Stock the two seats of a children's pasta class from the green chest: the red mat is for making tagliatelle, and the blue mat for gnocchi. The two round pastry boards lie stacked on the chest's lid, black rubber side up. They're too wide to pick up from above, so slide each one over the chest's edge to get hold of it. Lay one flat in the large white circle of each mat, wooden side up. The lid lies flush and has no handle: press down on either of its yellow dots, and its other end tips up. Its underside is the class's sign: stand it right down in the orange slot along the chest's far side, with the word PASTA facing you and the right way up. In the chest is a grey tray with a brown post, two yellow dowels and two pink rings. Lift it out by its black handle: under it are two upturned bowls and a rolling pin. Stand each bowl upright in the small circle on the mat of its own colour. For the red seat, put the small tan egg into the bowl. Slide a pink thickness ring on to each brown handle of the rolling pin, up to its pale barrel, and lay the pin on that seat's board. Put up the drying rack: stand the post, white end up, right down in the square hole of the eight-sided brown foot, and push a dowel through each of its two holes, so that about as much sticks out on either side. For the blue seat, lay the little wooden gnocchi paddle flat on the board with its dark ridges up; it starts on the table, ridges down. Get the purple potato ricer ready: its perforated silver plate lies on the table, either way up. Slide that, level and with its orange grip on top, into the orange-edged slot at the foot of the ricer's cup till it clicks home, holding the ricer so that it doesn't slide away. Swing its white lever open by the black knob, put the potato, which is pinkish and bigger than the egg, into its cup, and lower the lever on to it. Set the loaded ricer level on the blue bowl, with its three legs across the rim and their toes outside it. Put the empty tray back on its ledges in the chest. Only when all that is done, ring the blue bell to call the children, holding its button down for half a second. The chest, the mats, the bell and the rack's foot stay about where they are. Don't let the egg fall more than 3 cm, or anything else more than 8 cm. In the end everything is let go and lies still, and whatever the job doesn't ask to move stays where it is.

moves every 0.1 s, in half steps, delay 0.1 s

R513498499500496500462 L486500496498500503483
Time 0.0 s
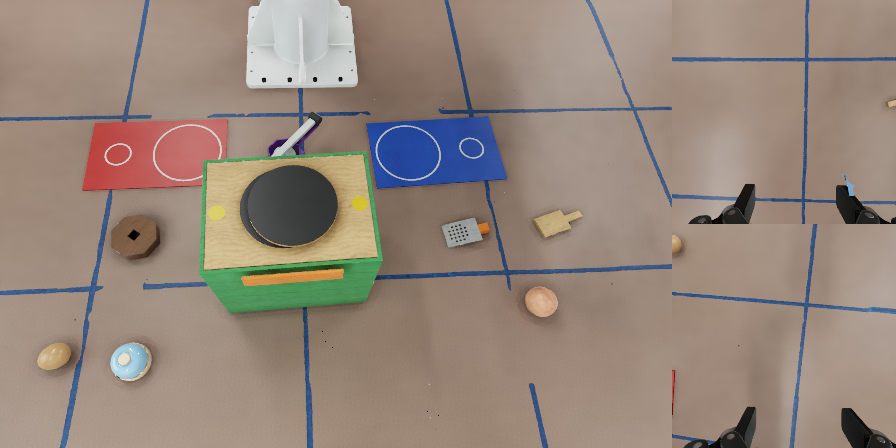C566 R298652340506600502401506486087 L702646376502600505400502495088

R525496497500492500462 L474498493497498508483
R562490492499480502462 L433496482492496521483
R597482485497470501490 L397494473490494531490
R643474479497456501470 L352492461485490543493
R678468472497448501487 L317490453483490553500
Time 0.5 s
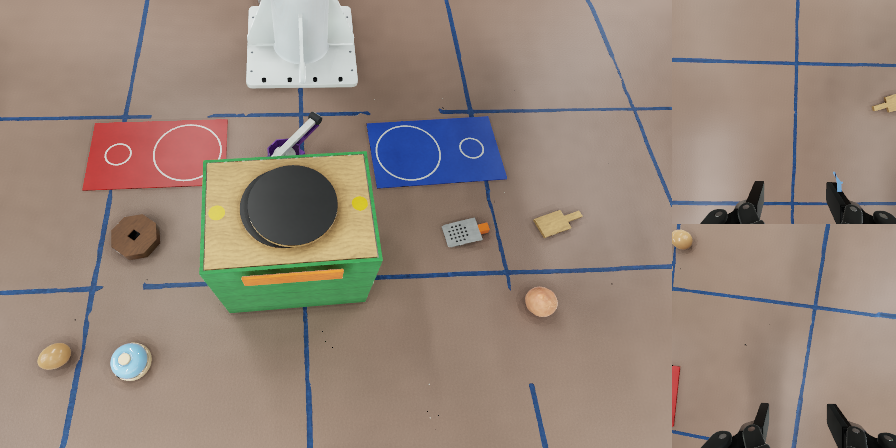C566 R303651339505600502402505479056 L695646374495600502400495493070

R705462470497442501500 L294488449481488557500
R721460468496440502500 L279484446482488559500
R729458469496440502500 L273484447484488559500
R734458470494440501500 L269484450485490557500
R737458469497440501500 L267484450487492555500
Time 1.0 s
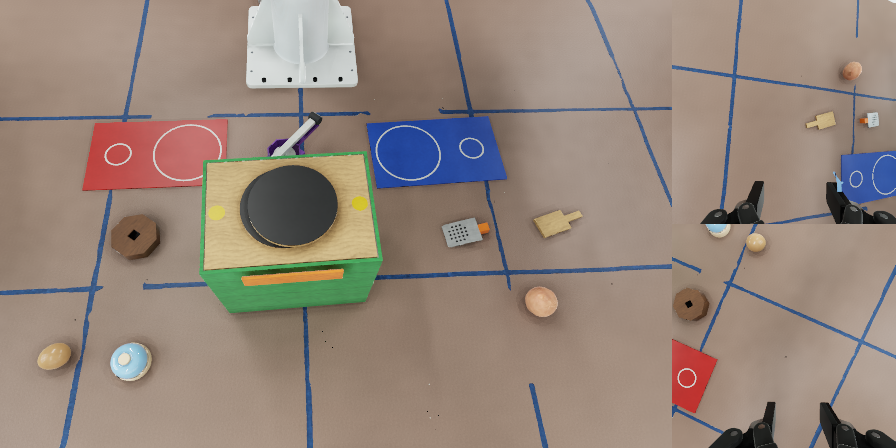C566 R333646335504600502412504452050 L666645365468594491406467489071

R737458469497442501500 L268484452487492555500
R738458470497442501500 L267484453487492555500
R738458470497444501500 L264484451488492556500
R737458472497444501500 L263482448487492558500
R737456472497444501500 L262482447489492559500
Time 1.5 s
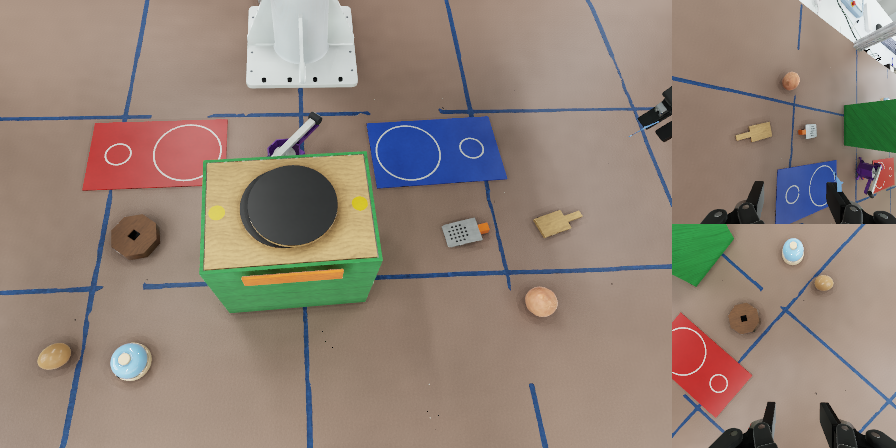C566 R368640330503600501430503428050 L632642356444581482419442489071

R737456472497444501500 L264482447489492559500
R737456469497444501500 L264480447489492559500
R737458469499444502500 L267480446488492561500
R737458469499442502500 L267480446487494563500
R737458469499440502500 L268480444487494565500
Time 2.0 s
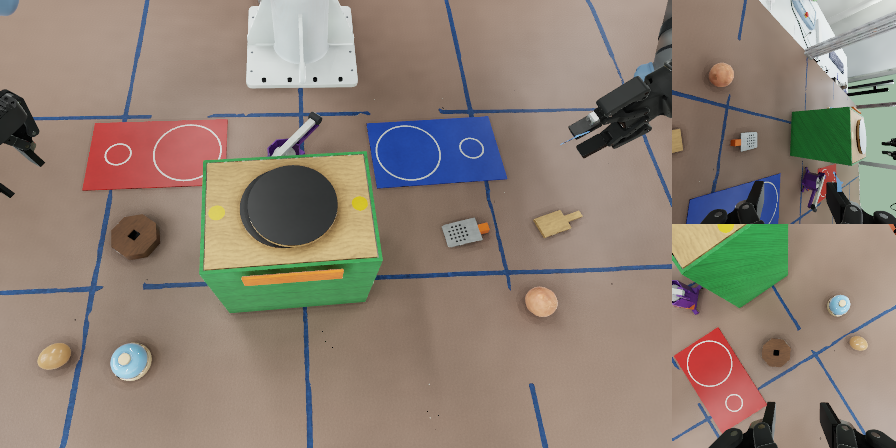C566 R403634325502600501454502411050 L597640348424560474440420491071

R736458471499440502500 L269480443488494568500
R736458471499438502500 L269480443487494577500
R736458471499436502500 L270482441486494583500
R717460473499440502500 L288484443486494579500
R699464476499442502500 L305486446488496572500
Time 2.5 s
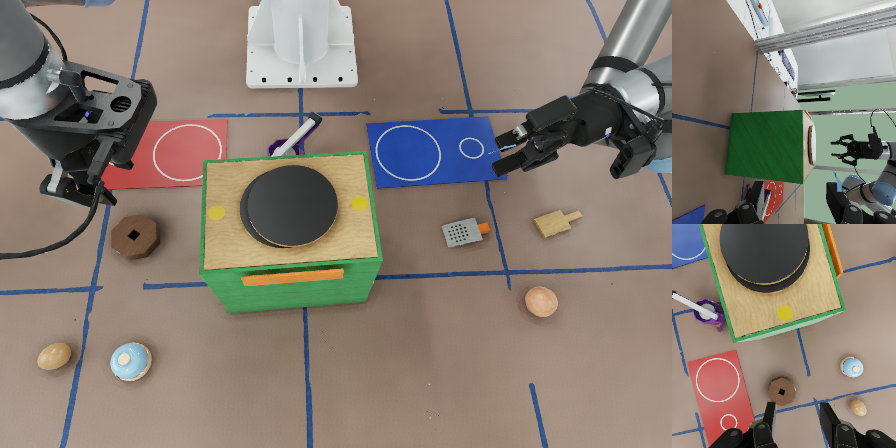C566 R438628320501600501484501401050 L562638338409527468473404496071

R657470483499454502500 L347490458493496552500
R620478486499464502500 L382492466495498535500
R578484492499476502500 L423496480497498519500
R548490495499486502500 L454498487499500509500
R527494498500492500500 L475498494
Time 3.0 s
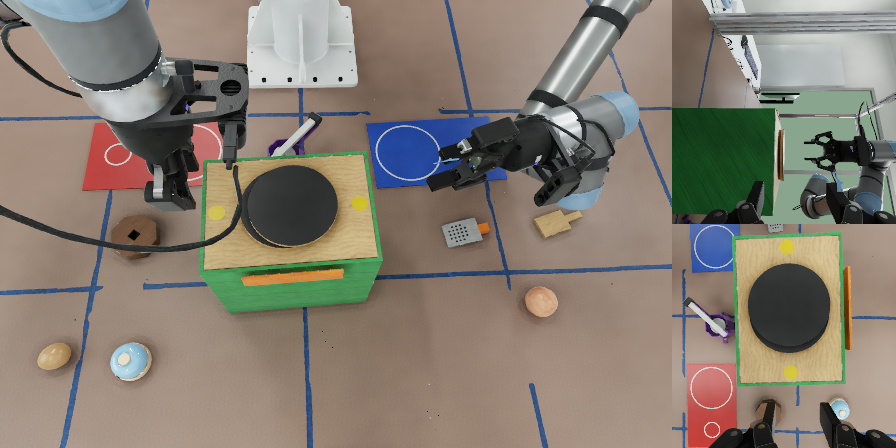C566 R460624317500600500506500400050 L540636332406501465499400500071

R514498500 L487500499
R507498500 L493500500
R504500500 L497500501
R504498500
hold
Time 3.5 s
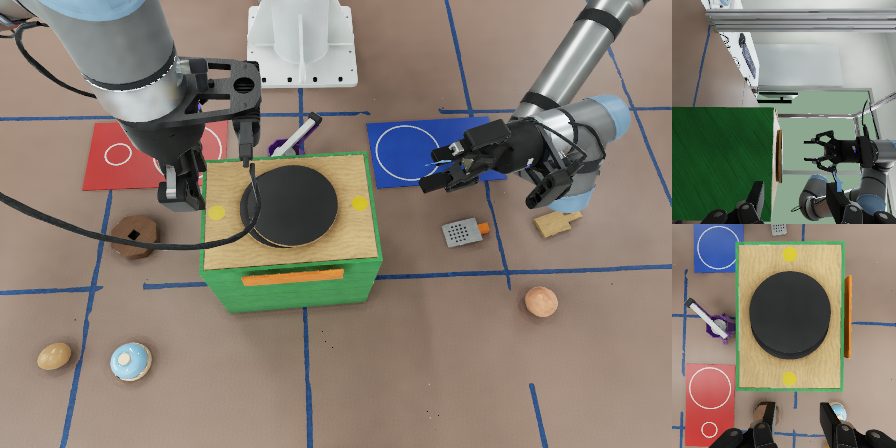C566 R462623317500600500509500400050 L538636331406500466500400500071

hold
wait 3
R503514502 L511502505
R508526505 L524502510
R521558511 L535504515
R531588515 L545504519
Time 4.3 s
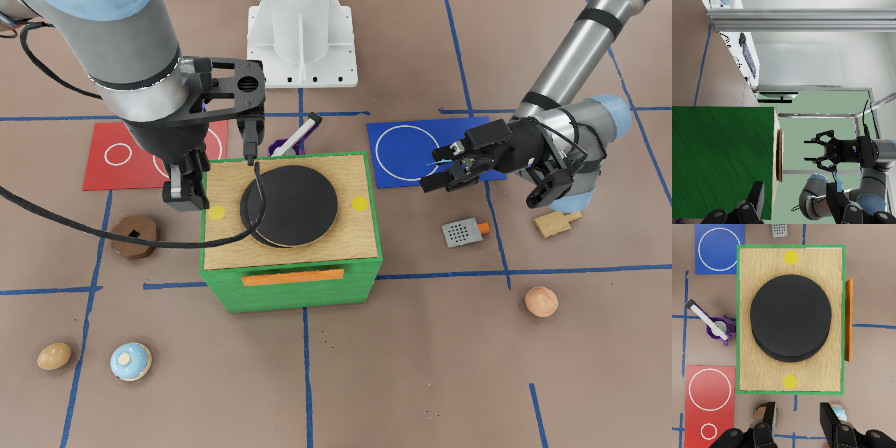C566 R463624317500600500509500400050 L539637332406500466500400500071

R531598515 L536502513
R528598513 L528500508
R518584509 L517498503
R508572505 L511498502
R503550502 L507498500
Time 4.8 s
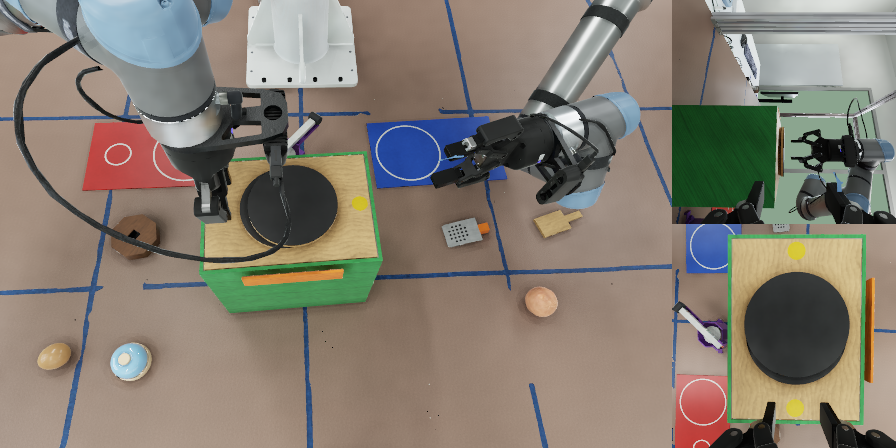C566 R468637319500600500509500400050 L543637334406500466500400500071

R499534502 L504498498
R509520501
R518512502
R537508505
R556502505
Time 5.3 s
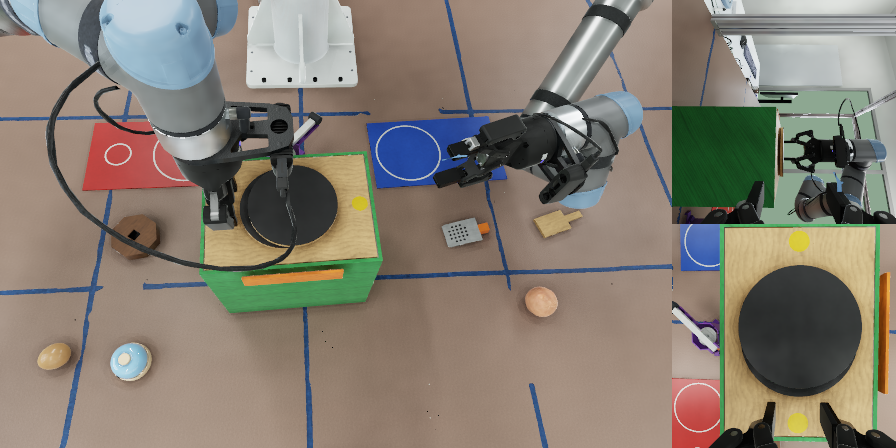C566 R469642319500600500509500400050 L544637334406500466500400500071

R568500505
R574500506
R578500507
R580502508
R582502509
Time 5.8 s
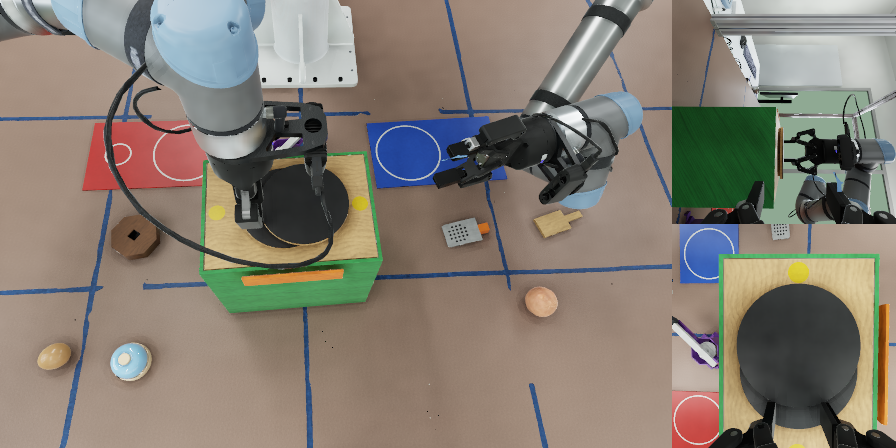C566 R479642320500600500509500400050 L544637334406500466500400500071

R583500507
R583502507
R583500507
R574500506
R565500505
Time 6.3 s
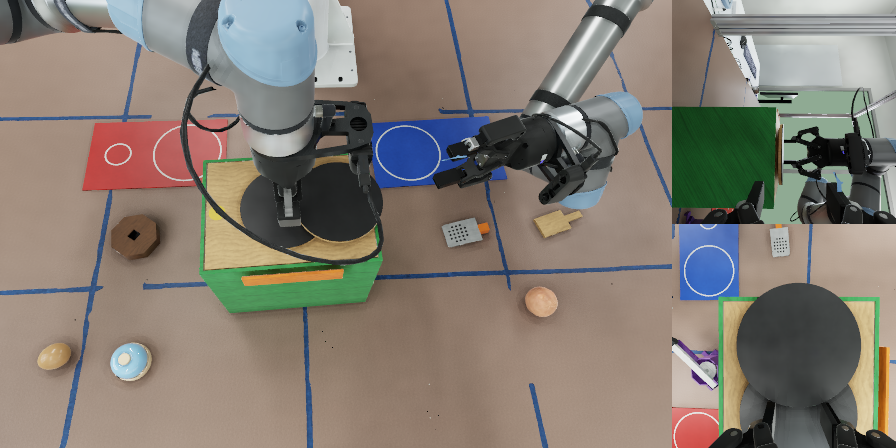C566 R491642321500600500509500400050 L544637334406500466500400500071

R545500504
R529500502
R513486501
R504472500
R507456500
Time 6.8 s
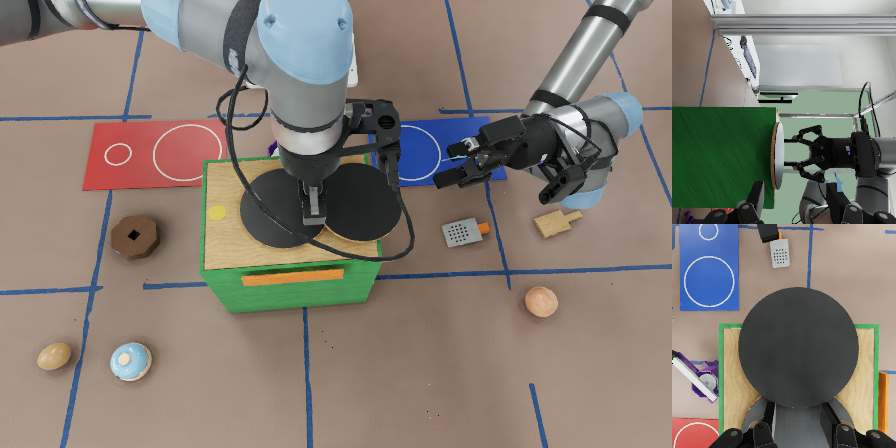C566 R498642322500600500509500400050 L544637334406500466500400500071

R513442501
R544444502
R572454502
R579466505
R578480504
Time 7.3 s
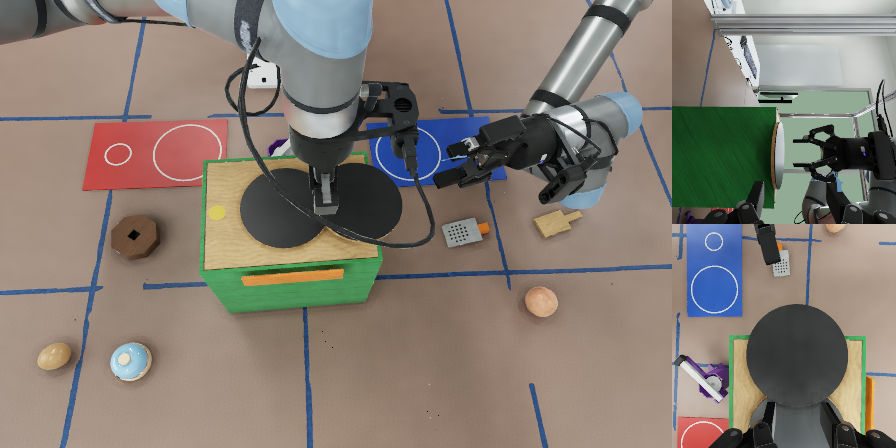C566 R502635322500600500509500400050 L544637334406500466500400500071

R558488506
R538492503
R521496501
R509498501
R504500500
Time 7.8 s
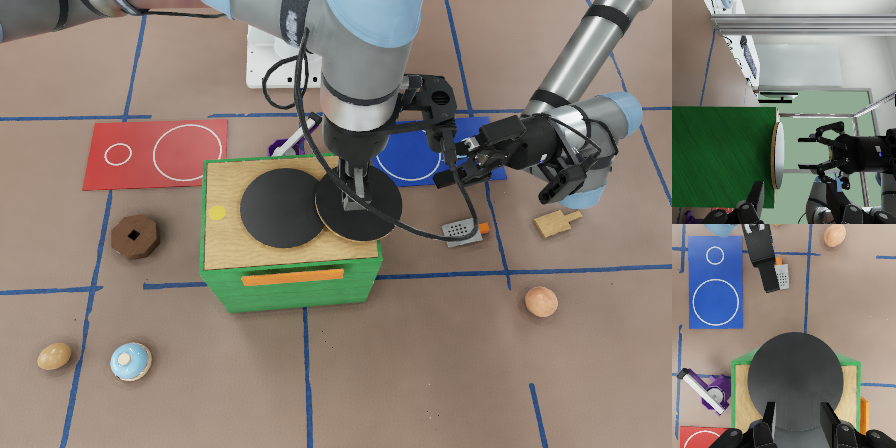C566 R510633323500600500509500400050 L544637334406500466500400500071

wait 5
L489502498
L478506493
L448516481
L419524471
L404528466500498500464
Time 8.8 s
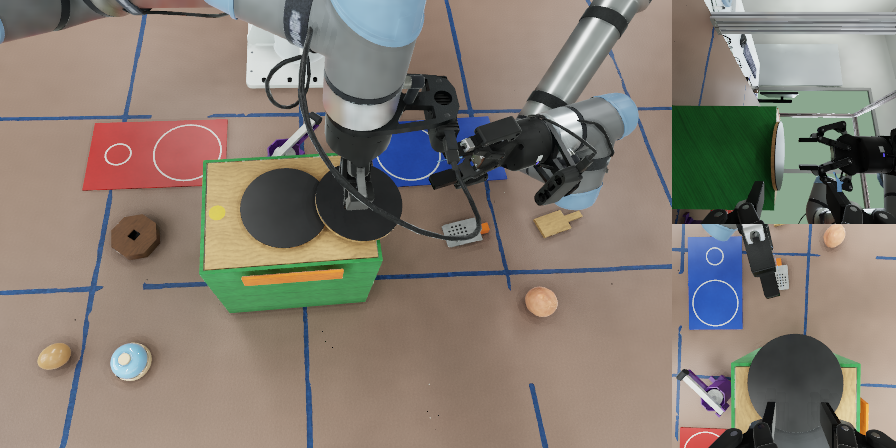C566 R511633323500600500509500400050 L542637333406500466500400500071

L394526462500498500464
L408520466500498500464
L421514472
L446508480500500500475
L465506488500500500489
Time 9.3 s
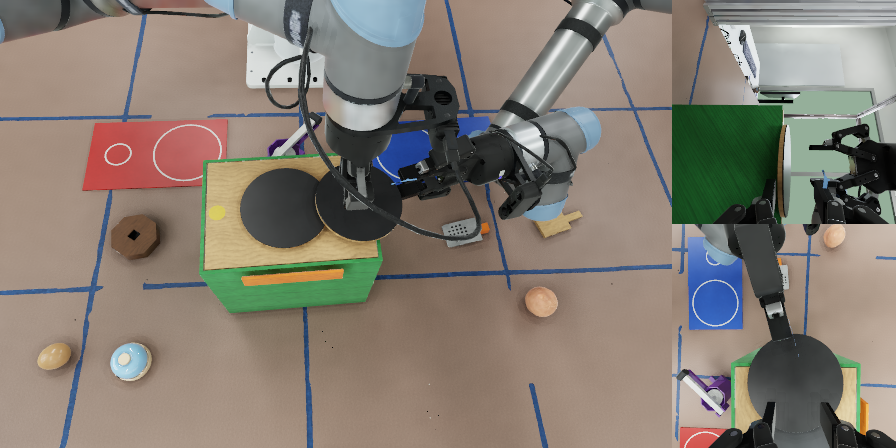C566 R511633323500600500509500400050 L528641328406500465500400500040

L481504493500500500466
L490502496500500500465
L495502497500500500465
hold
L498500499500500500476
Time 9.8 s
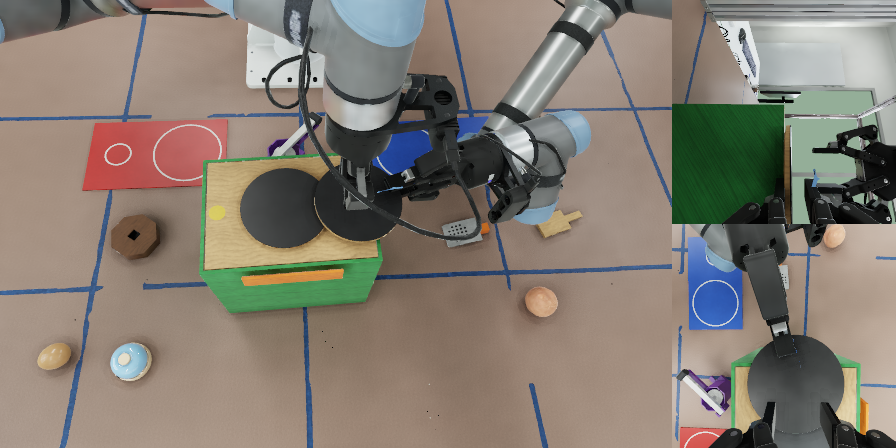C566 R511633323500600500509500400050 L525641327406500465500400500017

L500500500500500500490
L500500500500500500493
L500500500500500500493
L500500500500500500493
hold
L513496506
L525490509
L562478522
L595464533
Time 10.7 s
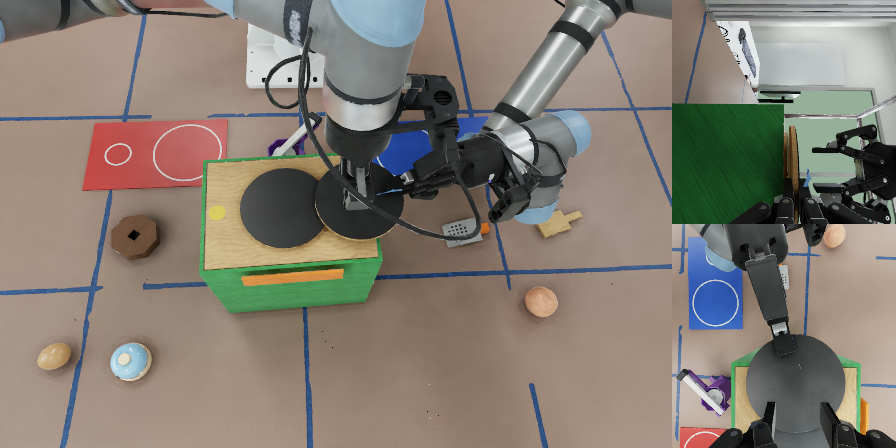C566 R511633323500600500509500400050 L525641327406500466500400500008

L623454542
L639448549498500499493
R500514500 L625454545488498493493
R500528500 L607460541480498487493
R500546500 L582474535459498474493
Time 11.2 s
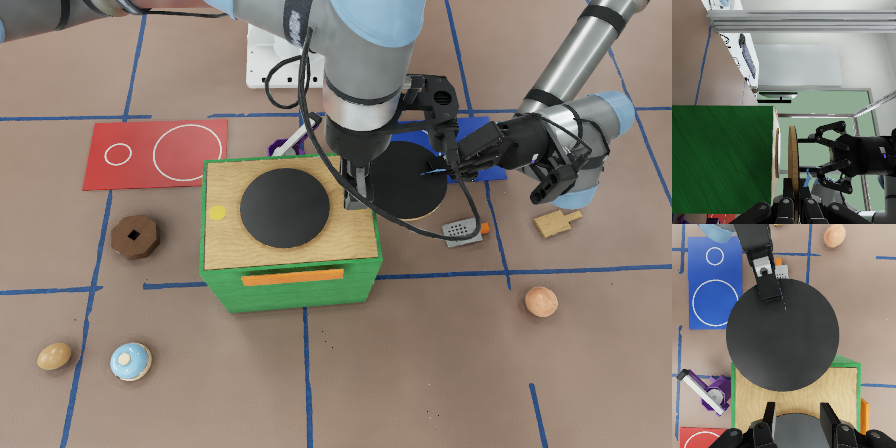C566 R511633323500600500509500400050 L542635334406500465499400501008

R500562500 L564484533442498464493
R502564501 L554498541415500447493
R502562501 L549508550396502432493
R502546501 L543526567377508421493
R501532503 L539542581365512411493
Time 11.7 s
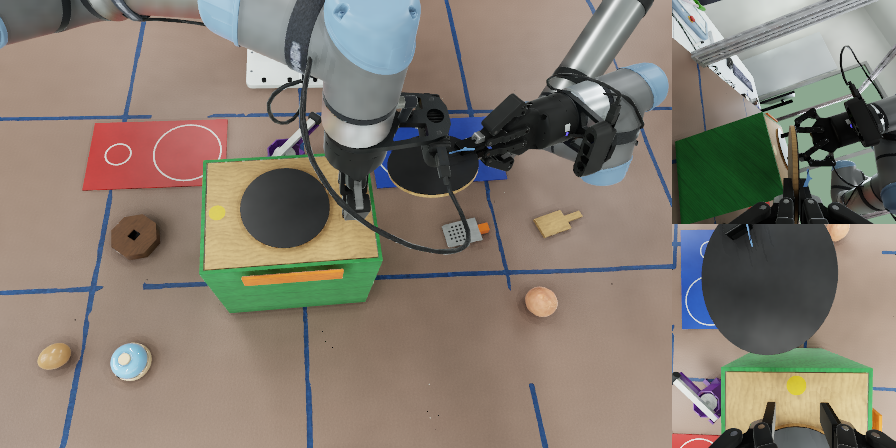C566 R511641323500600500509500400050 L552633339407508463479408534008

R486520500 L528562598359520405493
R472512499 L521576610355526400493
R450506497 L513590622351532395493
R435502495 L509602633349540391493
R419498489 L503612641345548386493
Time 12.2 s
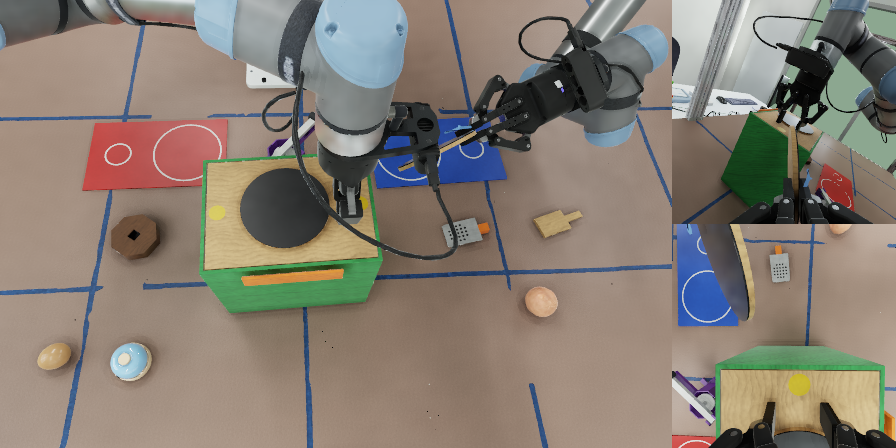C566 R508644323500600500509500400050 L555641352411523460454464581008

R412498490 L500622651342556380493
R408498489 L498626654339566376493
R405498490 L496632658337574369493
R405498490 L496626653341580370493
R405498490 L498622650345586367493
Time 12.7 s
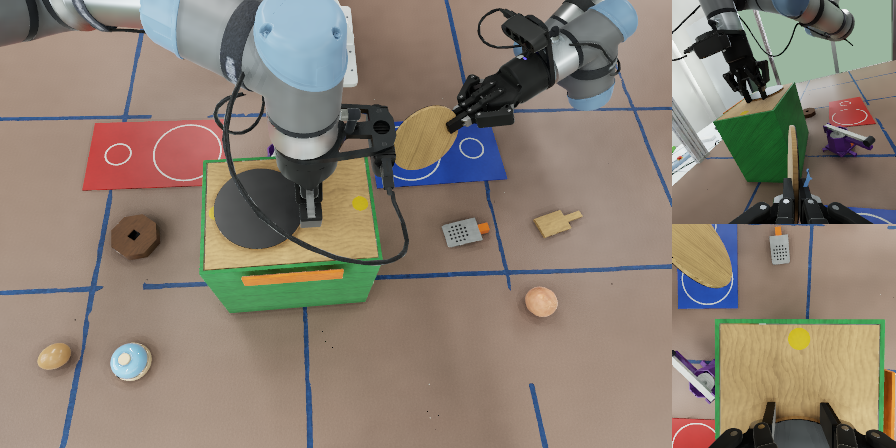C566 R495644322500600500509500400050 L555655368418538458472537589008

R414498491 L500608635358584376493
R423498492 L503596620372580384493
R445498494 L504576599395570404493
R464498497 L504558576419558423493
R482484498 L505538553444540446493
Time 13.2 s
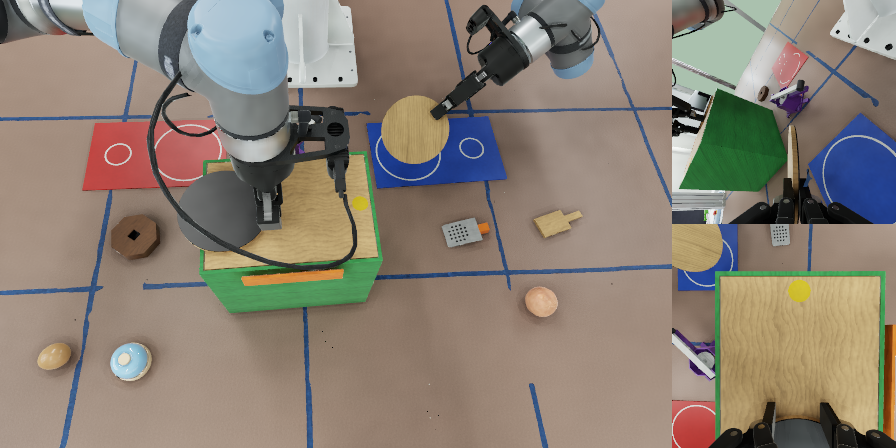C566 R483644321500600500509500400050 L555668384427553456527581552008

R494470499 L502522530468524468493
R501454498 L502510515483512485493
R506446499 L503504507493506493493
R510452499
R510464499
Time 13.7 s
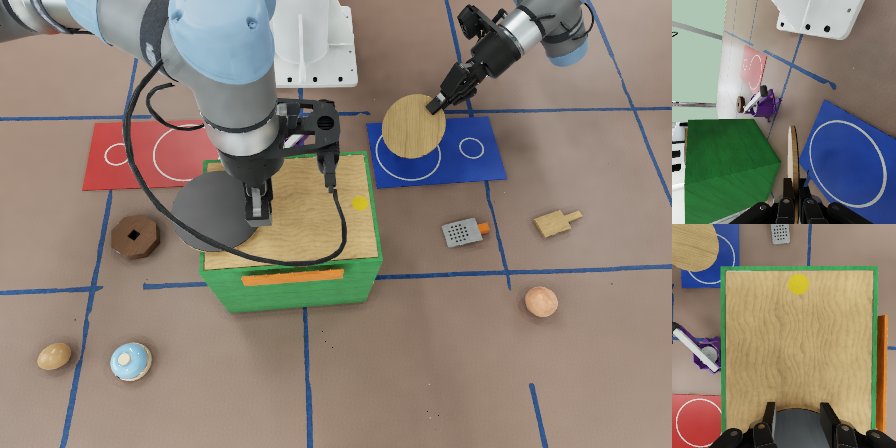C566 R481640320500600500509501400050 L555672389431557456548582532008

R510478499
R507486500
R507492500
R506496499
hold
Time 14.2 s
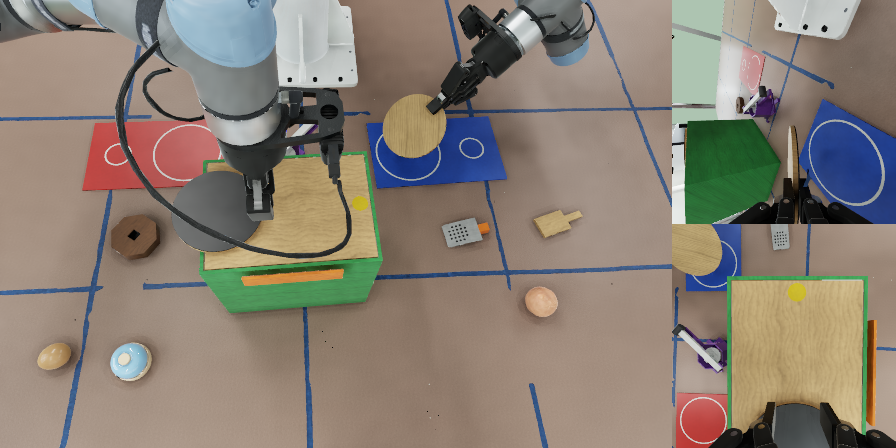C566 R482636320500600500509500400050 L555672389431557456548582531008

hold
R500506500
R498506499
R497506501
R497504501
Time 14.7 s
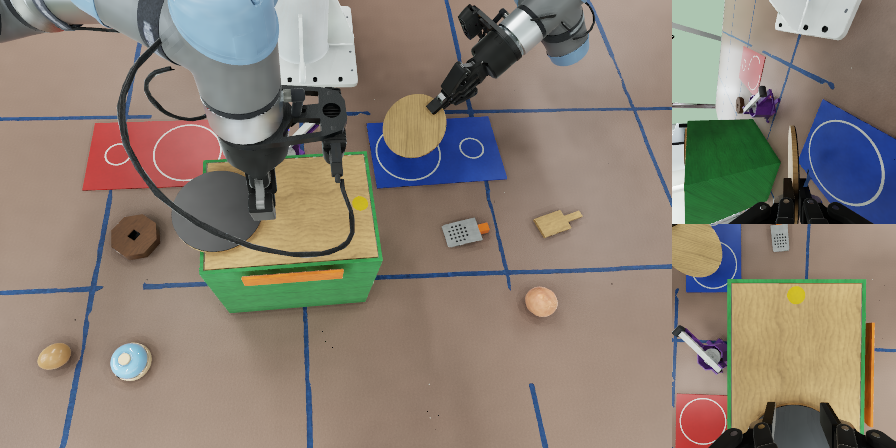C566 R482636320500600500509500400050 L555672389431557456548582531008

R497504501
R497504501
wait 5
R502486501 L498510499
R502472501 L498520499
R497462501496496495520 L497544498
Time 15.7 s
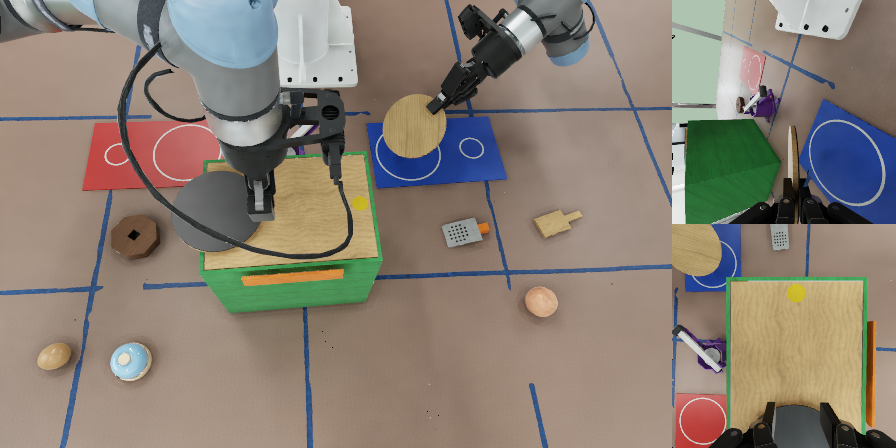C566 R482636320500600500509500400050 L555672389431557456548582531008

R496450500490490489520 L497566498
R485446498480478476520 L497570498
R471450498468468464520 L497570498
R443458500457456452513 L498558499
R420464504449446442500 L498548499
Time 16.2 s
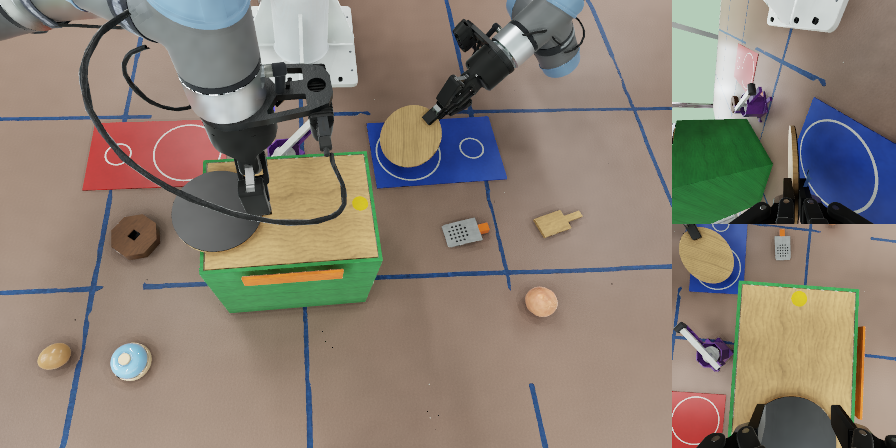C566 R481631321508599494516493402070 L555680388431557456548582531008

R394474507444442439500 L499534502500500500540
R375484511442442438500 L499522502500500500540
R363494515441446439500 L499512502500500500540
R355502517443448441500 L499508502500500500540
R352510518443450443500 L499504502500500500540
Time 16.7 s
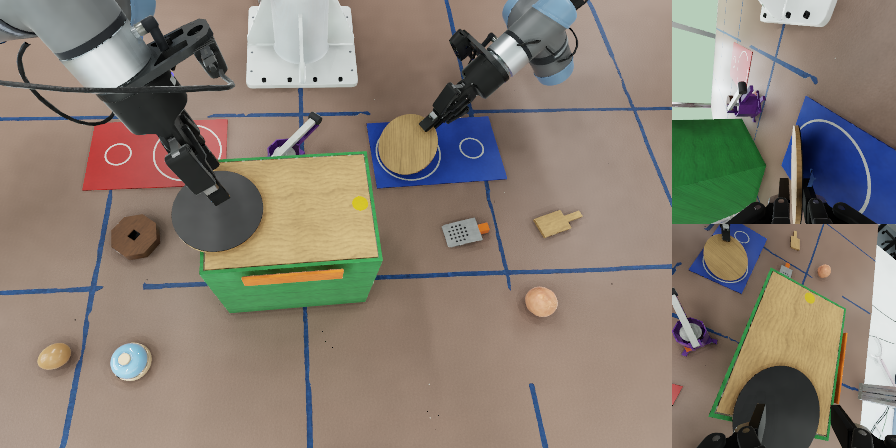C566 R466629321542587475535459416070 L555685388431557456548582531024

R351514520442452445500 L501502503500500500540
R349522519442454445500 L501502503500500500540
R347528518441454444500 L502500501500500500540
R353532516437454442500 L500500500500500500534
R356536516433452437500 L500500500501500498522
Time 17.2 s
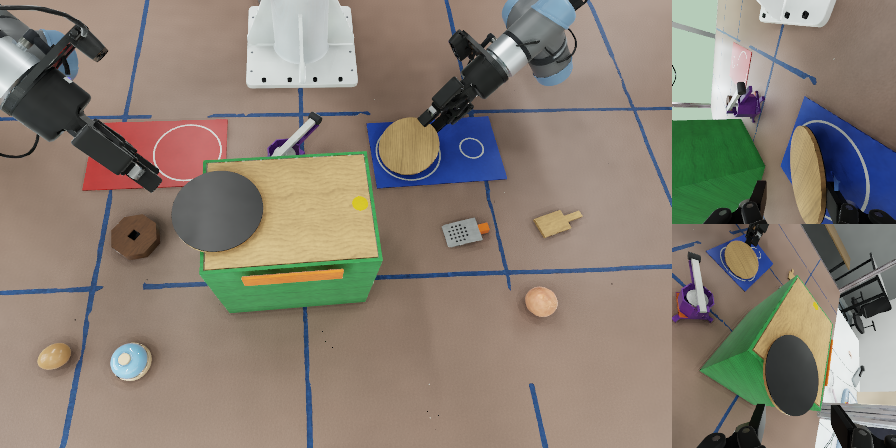C566 R445632323571562467536427442070 L555686388431557456548582531073

R376534514428450434500 L500500500501500498508
R393534513424448429500
R423526510428452431500 L503508502
R450518509431454433500 L508518503
R487512506442464445500 L516528508
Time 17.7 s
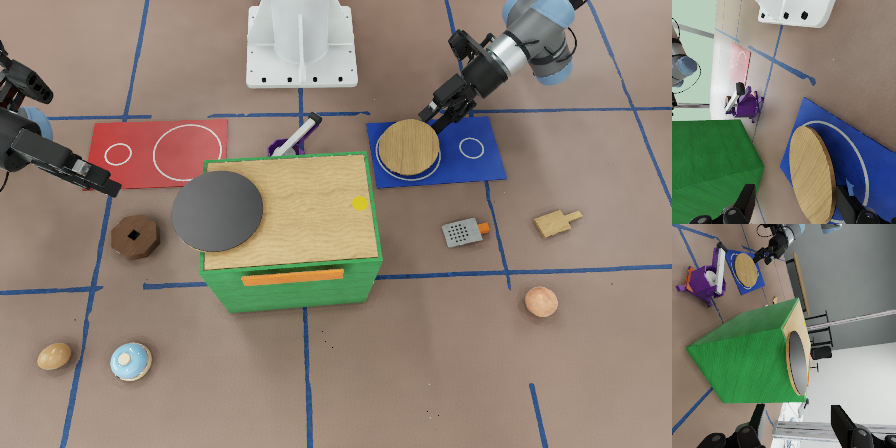C566 R429638324592526472520405476070 L554686389431558456549582531087

R517506503456472458500 L523538512
R536502499472482473500 L529530521
R548500495483490485500 L538522526
R541498495491494492500 L545510530
R531498496496498495500 L551502532
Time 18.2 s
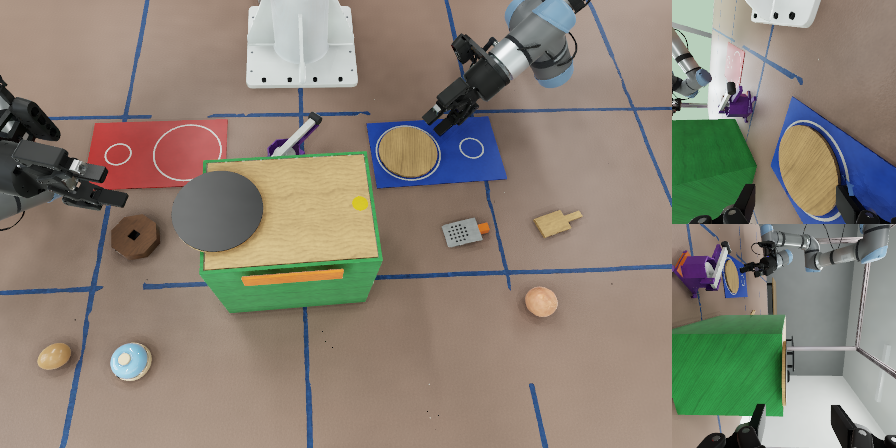C566 R431639324598502482501400499070 L558690391431558456549582532087

R518498497 L553476533
R511498497 L553450533
R506498499 L546422529
R504496498 L539402524
R503496499 L526408514507496497482
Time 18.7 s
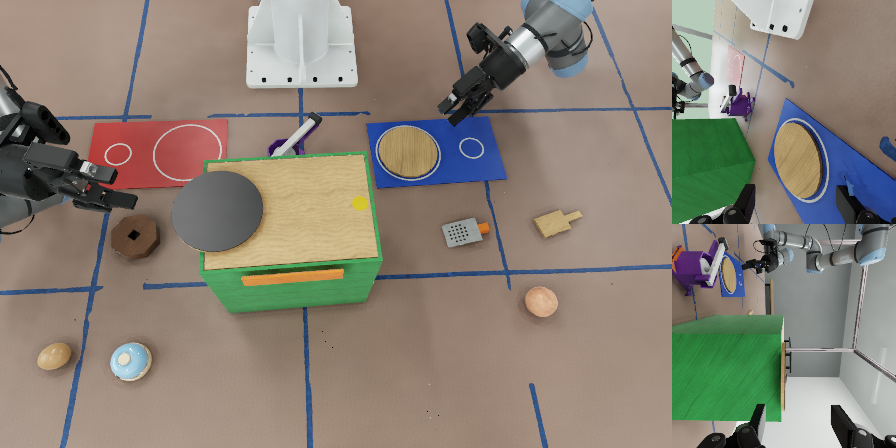C566 R434639324598500483500400500070 L566685395431558456549582532087

L517420503516490493482
L511434486535478486482
L507444469549468481490
L509460430566450470493
L513472397580436463500
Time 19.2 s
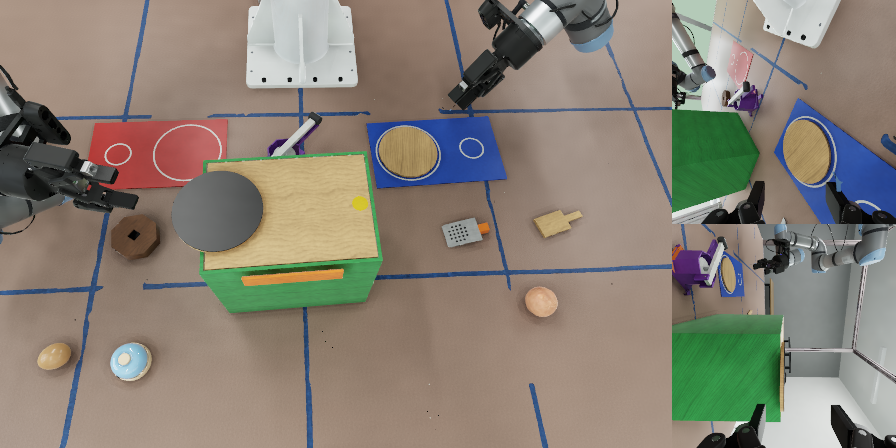C566 R434639324598500483500400500070 L568674395438566459550575544069

L515494359583424455500
L519510330582414452500
L522524311577410449500
L521532301569406446500
L520538295561404444500
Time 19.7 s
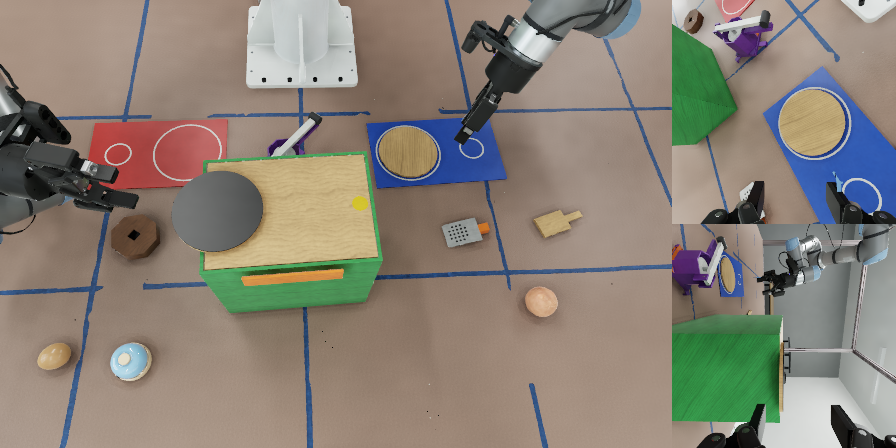C566 R434638324599500483500400500070 L570675374470592474538537585070

L518542294554402440500
L515536318544410440500
L513528340536416442500
L507516379527434453500
L506508412519450462500
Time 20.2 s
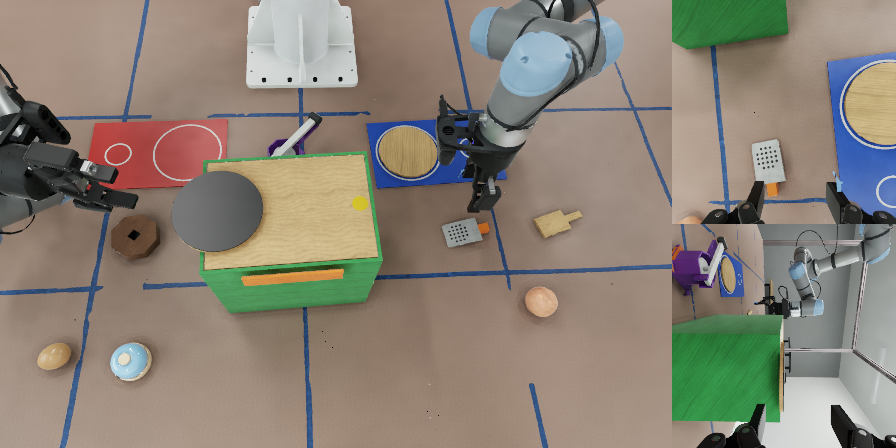C566 R434639324599500483500400500070 L573682346507600495499505600070

L503502443511468474500
L502500466507480485500
L500500481503490492500
L500500488500494496500
L500500493
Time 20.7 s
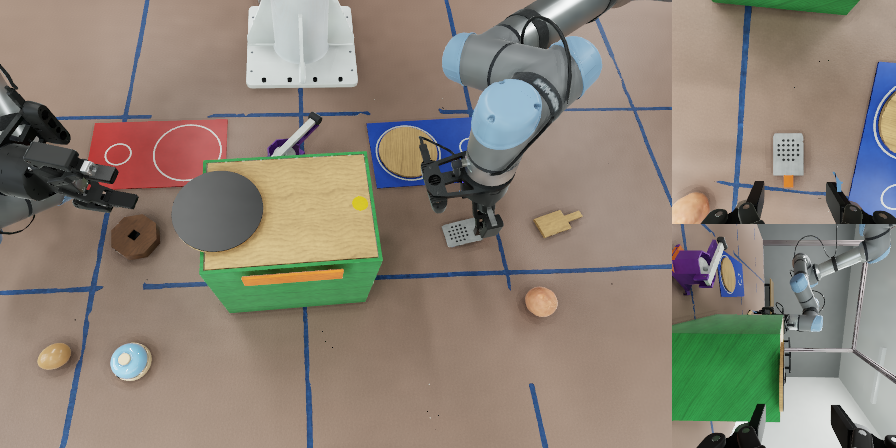C566 R434639324599500483500400500070 L573683338520598504482500598070

L499500494
L500498496
hold
hold
hold
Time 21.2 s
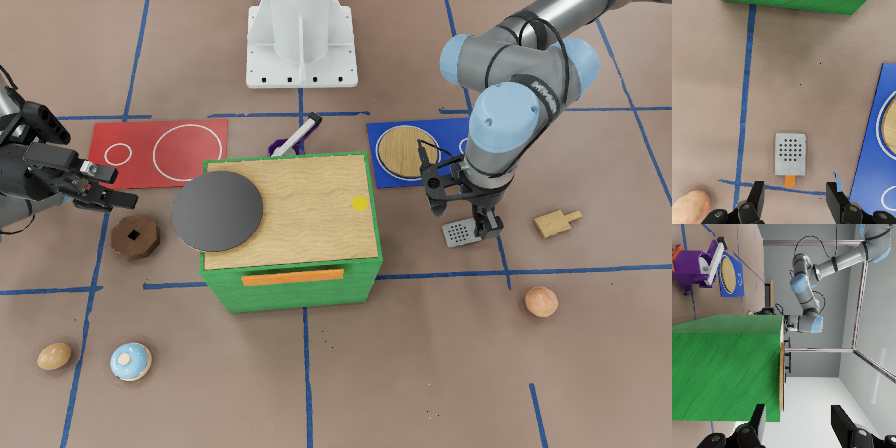C566 R434639324598500483500400500070 L573683337521598504481500598070

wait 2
R511504497
R523506498
R555516492
R584524491
R600526487500500500465
R607526487500500500465
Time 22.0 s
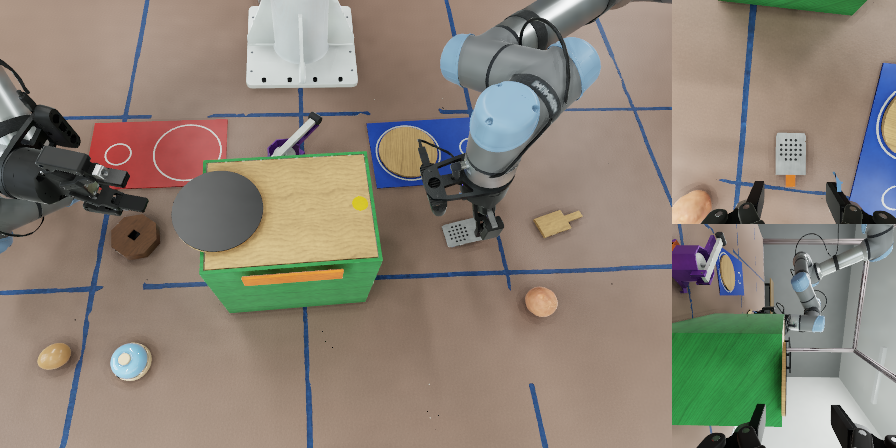C566 R439640323598500483500400500070 L573683337521598504481500598070

R596520490500500500465
R582514490
R556508493500500500473
R535506496500500500489
R520504498500500500465
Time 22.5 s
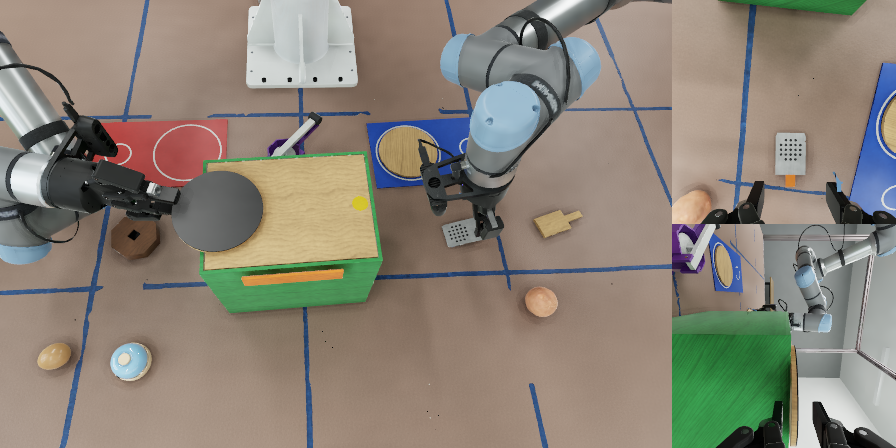C566 R452642321598500483500400500035 L573683337521598504481500598070

R511502502500498500465
R506502501500498500465
R503502502
R503502502500500500473
R502500501500500500489
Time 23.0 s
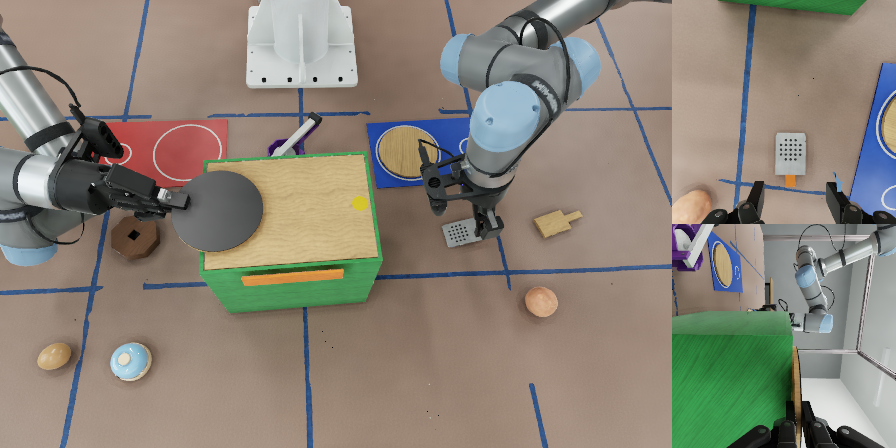C566 R454643321599500483500400500009 L573683337521598504481500598070

R502500501500500500492
R500500500500500500492
R500500500500500500492
hold
R487496501
R476490504
R441478511
R406466514
R376456517
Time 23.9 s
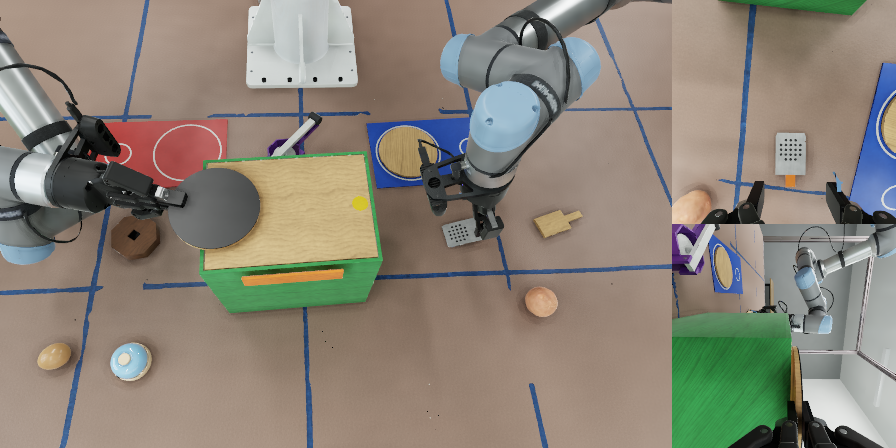C566 R451642322599500483500400500008 L573683337521598504481500598070

R357448521
R369454521509502501492
R385460522519502500492
R411472522539506501492
R431482520558508501492
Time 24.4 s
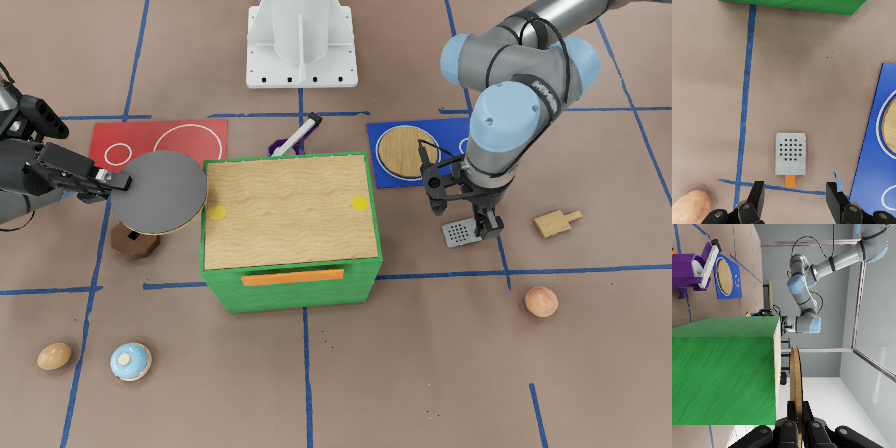C566 R433636325599500483500400497008 L573683337521598504481500598070

R443492528585512499492
R448500534607516499492
R454514551630522496492
R459526566648528494492
R467544586659536491492
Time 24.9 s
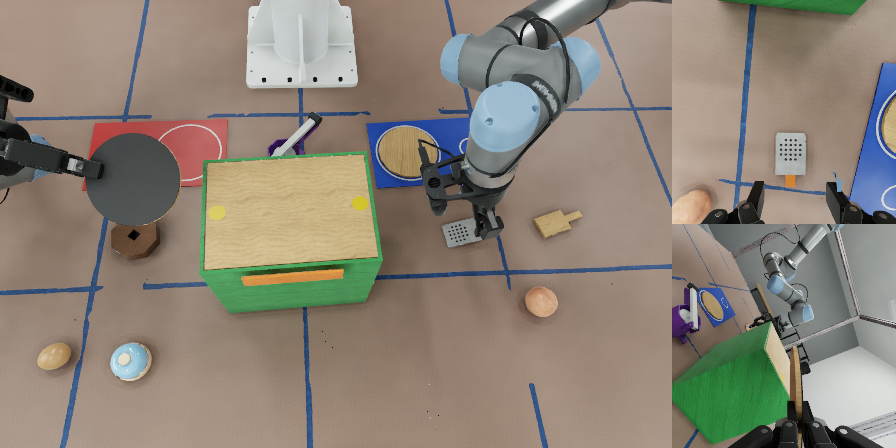C566 R425635329597509479498412453008 L573683337521598504481500598070

R477556601665542490492
R485568614664548487492
R493578623665554485492
R500586632662560483492
R504592637661566481492
